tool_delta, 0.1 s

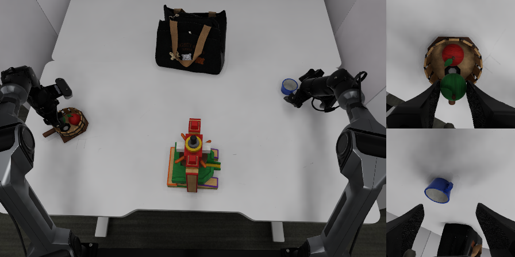R 360 772 535, -21 84 50, -64 27 -72, 83. L -449 780 421, -1 100 -2, 59 -1 -81, 41. Camera 848, 0 90 45, 100 0 0

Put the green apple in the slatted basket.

R506487509493491519501 L500500500500500500498
